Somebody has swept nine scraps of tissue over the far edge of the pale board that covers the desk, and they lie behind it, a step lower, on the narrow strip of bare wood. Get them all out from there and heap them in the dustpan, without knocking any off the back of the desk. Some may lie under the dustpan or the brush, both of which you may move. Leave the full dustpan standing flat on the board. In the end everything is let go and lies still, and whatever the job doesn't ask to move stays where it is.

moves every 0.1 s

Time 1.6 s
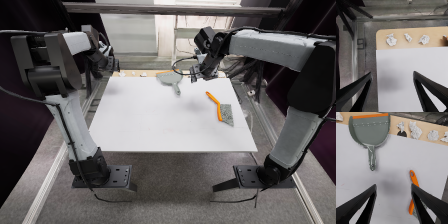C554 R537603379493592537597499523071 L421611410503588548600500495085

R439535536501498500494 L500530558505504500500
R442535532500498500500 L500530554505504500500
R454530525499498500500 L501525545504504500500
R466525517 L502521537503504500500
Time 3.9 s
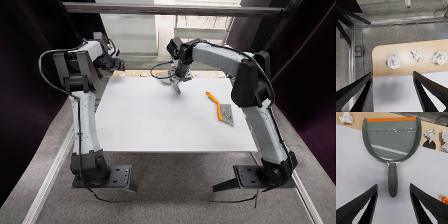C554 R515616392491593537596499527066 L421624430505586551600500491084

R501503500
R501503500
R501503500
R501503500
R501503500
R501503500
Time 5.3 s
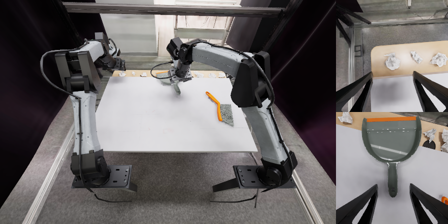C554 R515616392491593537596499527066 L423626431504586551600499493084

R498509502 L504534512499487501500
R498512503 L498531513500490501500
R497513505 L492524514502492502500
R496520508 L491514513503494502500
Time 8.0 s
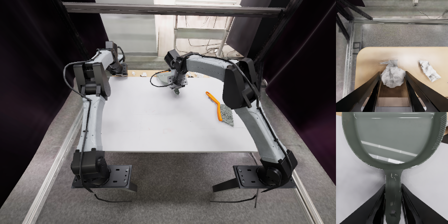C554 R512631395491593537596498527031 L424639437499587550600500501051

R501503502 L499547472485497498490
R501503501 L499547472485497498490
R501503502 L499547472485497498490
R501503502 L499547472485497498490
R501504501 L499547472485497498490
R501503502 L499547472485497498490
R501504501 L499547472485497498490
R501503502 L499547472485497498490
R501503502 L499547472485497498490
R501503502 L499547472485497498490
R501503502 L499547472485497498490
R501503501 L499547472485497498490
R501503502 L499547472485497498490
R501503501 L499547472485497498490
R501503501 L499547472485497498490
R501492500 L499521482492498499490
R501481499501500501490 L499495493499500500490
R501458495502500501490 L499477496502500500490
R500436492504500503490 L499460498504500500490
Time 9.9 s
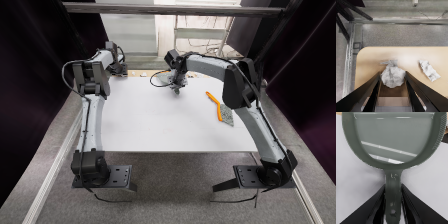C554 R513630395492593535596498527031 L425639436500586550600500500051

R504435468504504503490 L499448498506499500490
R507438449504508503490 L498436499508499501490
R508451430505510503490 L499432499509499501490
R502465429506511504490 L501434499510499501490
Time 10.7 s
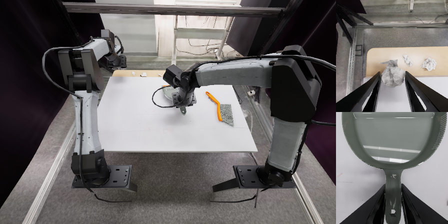C554 R519623354502595532599494514031 L429621431501585553600500498051

R500503488508509506490 L522474488506504501490
R500511498507507505490 L521473489507503501490
R498508504507504505490 L519472491507503501490
R496506507506503505490 L518472492507503501490
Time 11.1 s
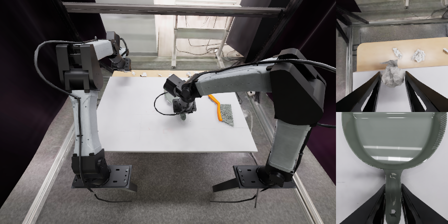C554 R520629351501594534600496508031 L437621425504585552600500493051

R497507505505502503490 L518472492507503501490
R498509504504501502490 L518475490507503501490
R500506502503501501490 L518476489507502501490
R502503500 L519476490506502501490
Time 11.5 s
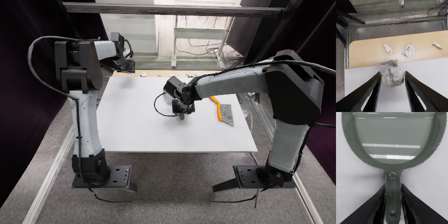C554 R519631352498593538600499507031 L444621420506586551599500488051

R503503498501501499532 L518475490506502500490
R503502497500500499532 L518475490506502500490
R504502497500500499528 L517477488506502500490
R504502497 L518478488506502500490
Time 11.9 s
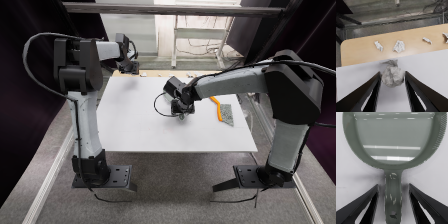C554 R518631353498592538600499507062 L451620416509586551599500483051

R504489496 L519479488506502500490
R504475495 L519479487506501500490
R509455503 L519479487506501500490
R512434513502498500500 L519479487506501500490
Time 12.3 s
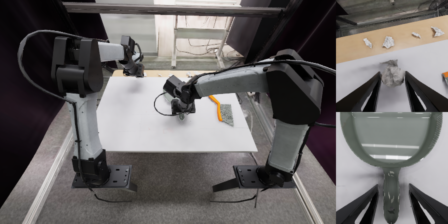C554 R519628353500593537600497507062 L459620411512586550597500478051

R522440538505495502505 L520479487505501500490
R535457557506492502505 L521480485505501500490
R543481566505490501506 L522480483505501500490
R540493567504487500500 L523481481505501500490
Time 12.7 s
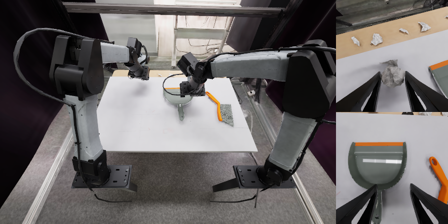C554 R532617371499591542600498507068 L468620405515586548596499472051

R523496556504485501500 L526481480505502500490
R511497545504485502500 L528482479505502500490
R503496532504486502500 L538483472504504500490
R501493526504488503500 L546484466504505500490
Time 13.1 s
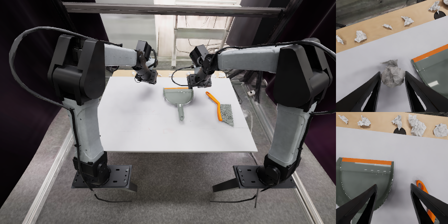C554 R540619386496590543599498515069 L481620396518587546594499465051

R501492524504490503500 L555484460504507500490
R503492524503492503500 L559485457503507499490
R504493523503493502505 L553490461503506499490
R504494521503494502505 L546496465503504499490
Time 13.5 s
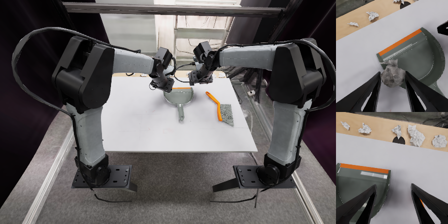C554 R542619393493589545598498520072 L503620380524588542587499451051

R503494519503494502500 L530506475503500499490
R503494519502494502500 L520513483504497499490
R503493520503494503500 L510519492505495499490
R503493519503494503500 L506524497505494499490
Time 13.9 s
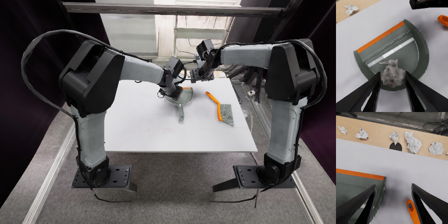C554 R545619399492588546597498522074 L512625373526587541586499449051

R503494516502495502500 L501519501504494500490
R502494517502495502500 L498511502503495500490
R502494517502495502500 L496502504503496500520
R503495515502495502500 L495499504503496500520
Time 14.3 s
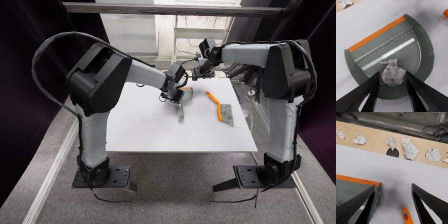C554 R547619404491587548597497524074 L513629373526587542586499450062

R504496514501495502500 L494500503503496500515
R504497514501494502500 L493500503502496500500
R503497515501494502500 L492489501502496501500
R504497514501494502500 L491479499502496501500
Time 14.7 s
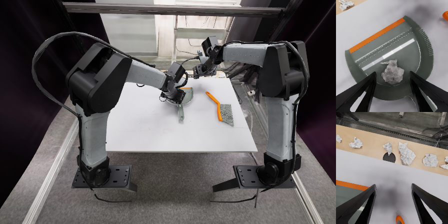C554 R550620410489587549596497526074 L513629373526587542587499450070

R504497514501495502505 L479467510502492501500
R504498514501495502505 L469455524503488500500
R503498514501495502500 L456456543504483499500
R503499514501494502500 L444466555504479499500
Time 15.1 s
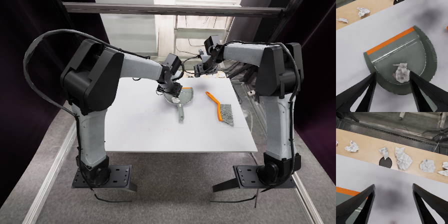C554 R553621415488586550596497528078 L506621381522587545591498458070

R504500514501494502500 L438481556502478501506
R504500514501494502500 L439494554500478502506
R504500514501495502500 L441505552498479503505
R504500514501495502500 L440508550497478503500
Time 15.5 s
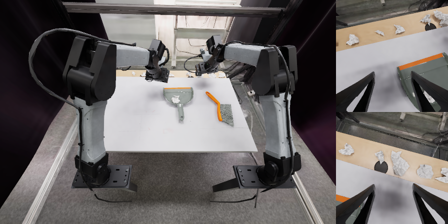C554 R555622420487585550595497530078 L488618401513586550598498478076

R503501514501494502500 L439506550498478503500
R503501513501494502500 L439504551499477502500
R503501513501494502500 L441509548499478502500
R503501512500495502500 L443515545498478502500
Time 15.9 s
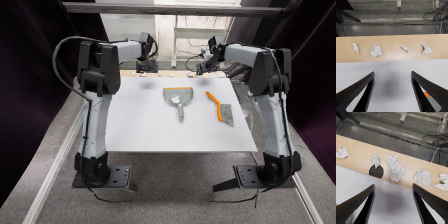C554 R558624425485585551595497532078 L472620420503585552600498499077

R503500512500495502500 L453518532497482503500
R503500511500495502500 L462517522496485503500
R501499505500495502500 L475510507496489503500
R498498501500496502500 L484503501497493502500
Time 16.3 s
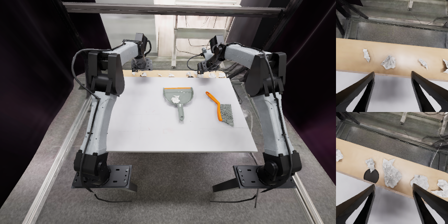C554 R560625429484584551594497533078 L462625429496586550599498511077

R496497498500496502500 L489500496498495502500
R495496498500496502500 L491499497499496502500
R495496498500497502500 L491500498500496502500
R495496498500497502500 L491499499500496502500
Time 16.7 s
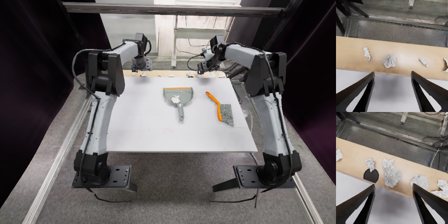C554 R560625429484584551594497534078 L462625429496587549599499511077

R495496498500497502500 L491499499500496502500
R495496498500497502500 L491499499500496502500
R495496498500497502500 L491499499500496502500
R495496498500497502500 L491499499500496502500
R496496498500497502500 L492499499500497502500
R497497499 L493499499
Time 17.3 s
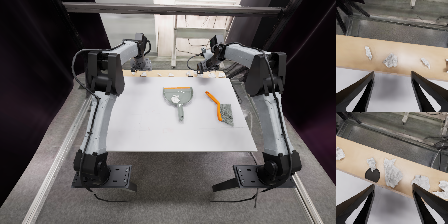C554 R559625429482584551593498536078 L461625428494587549599500513077

R498497499 L495499500
R500497499 L496499500
R500497499 L497499500
R500497499 L497499500
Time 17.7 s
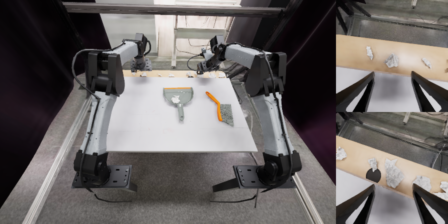C554 R559626428481584550593499536078 L461625428493587549599500514077

R500497499 L497499500
R501497499 L497499500
R501497499 L497499500
R501497500 L497499500
R501496500 L497499500
R501496500 L498499500
R501496500 L499499500
R501496500
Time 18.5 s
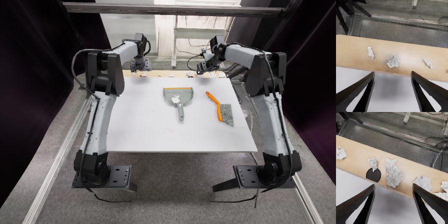C554 R559626428481584550593499537078 L460625428492587549599501514077

R501496500
R501496500
R501503501499503500500 L500506503502494500500
R502510501498506499500 L499513506504488500500
R502520505498507499500 L499523510505487501500
R501529509498507499500 L498533513504488501500
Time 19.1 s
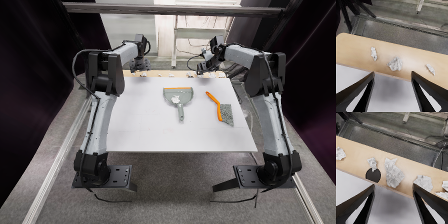C554 R559627429482585550594500535078 L458627430487585551597500524077

R501534511498506499500 L500539513502493501500
R500533512499505499500 L501535513501496500500
R500525510499504499500 L503521513
R500521507499503499500 L503520507500500500500
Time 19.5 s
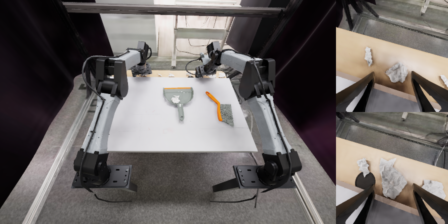C554 R558635432483585550595500533078 L457636434484584552596501529077

R502524499496503498500 L503524498496500500500
R504529492493503497500 L503529492493501501500
R505534487491503496500 L503534486490501501500
R506540483488502496500 L503540481488501501500
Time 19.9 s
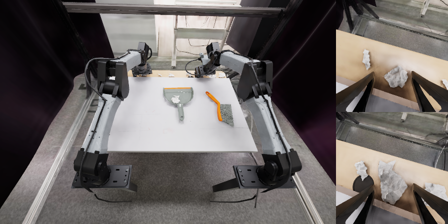C554 R558636433483584551595500532078 L457637435483583553596501529077

R507548478485502495500 L503548476485501501500
R508556473482502494500 L503556470481501501500
R508554472483502494469 L503556470482501501463
R509552469483501494469 L503554468481501500463
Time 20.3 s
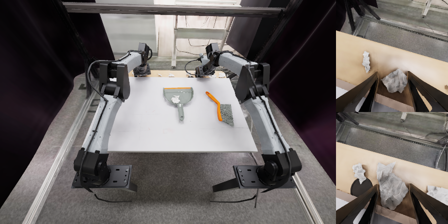C554 R558638435482584551595502531060 L456638437481582553595503530053

R509550469483501493483 L504551467482501499480
R510549469483501493492 L505550468482502499495
R510548469483501493492 L505550468482502499500
R510549468483501493492 L505550468482502499500
R510548469483500493490 L505550467482502499506
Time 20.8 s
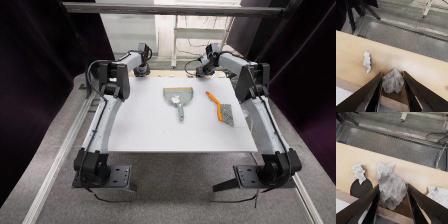C554 R558638435482584551595502530056 L456638437481582553595503531045

R510549468483500493490 L505550467482502499500
R510548468483501493490 L505550467482502499500
R510548468483501493490 L505550467482502499500
R510549468483500493490 L505550467482502499500
R510548468483501493490 L505550467482502499500
R510548468483501493490 L505550467482502498500
R510549468483500493490 L505550467481502498500
R506524479490500496505 L503525479489501499500
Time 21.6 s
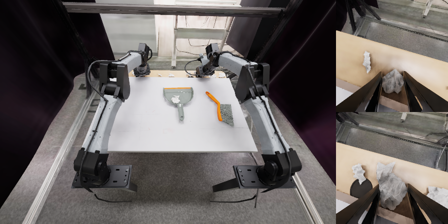C554 R558638435482584551595502530056 L456638437480582553595503531045

R502499491496500499500 L502499491496500500500
R501474494501500500500 L501478494500500500500
R500447497505500501500 L502457497504501499500
R495427487507498501500 L503442495505501499505
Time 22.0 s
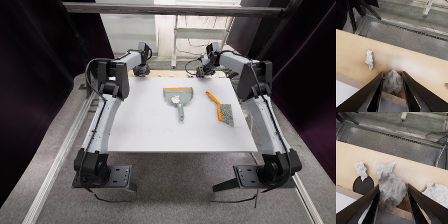C554 R558635433482584551595502530056 L456636435480583552595504531041

R489411483510496501500 L505428499509501498505
R476427462507490500500 L510430496510504498500
R462449447505484500500 L515442490508507499505
R453476435502480499500 L520461486505512499500
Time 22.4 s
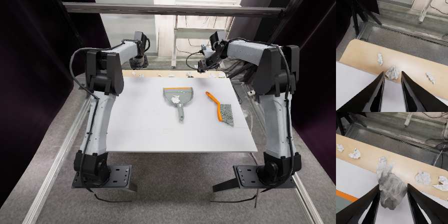C554 R553618419478584550592500539056 L455620432481580557595501530035

R500500500500500500500 L500500500500500500505
R500500500500500500500 L500500500500500500505
R510497511502503500500 L499500502
R508504492498502499500 L500501498499500500505
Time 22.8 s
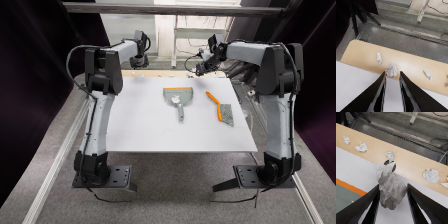C554 R551620416476585548591501542056 L456620431482580557596501528029

R499494496
R496486501503500500500 L500497500500500500505
R496486501503500500500 L500497500500500500505
R497486501503501500500 L500497500
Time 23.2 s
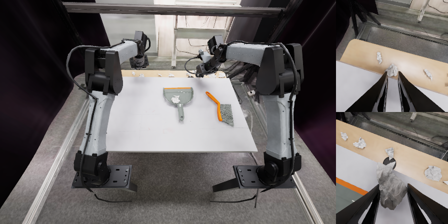C554 R551621415477585546591502542056 L456620431482580557596501528023

R497486501503501500500 L500497500500500500505
R497486502503501500500 L500497500
R497486502503500500500 L500496500501500500505
R497486502503500500500 L500496501501500500505
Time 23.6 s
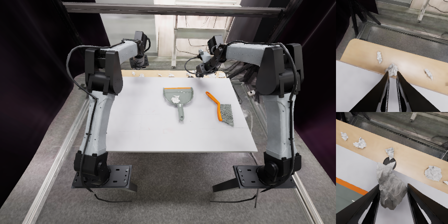C554 R551621415477585546591502542056 L456620431482580557596502528017

R497486502503501500500 L500496501
R497486502503501500500 L501496501501500500505
R497486502503501500500 L501496501
R497486502503501500500 L500496501501500500505
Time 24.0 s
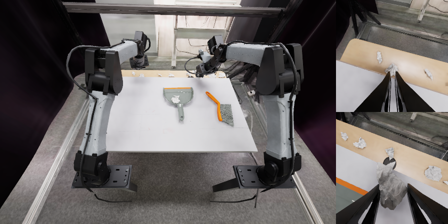C554 R551621415477585546591502542056 L456620431482580557596502528011

R497486502503500500500 L500496501501500500505
R497486502503500500500 L500496501
R497486502503501500500 L501496501501500500505
R497486502503501500500 L501496501
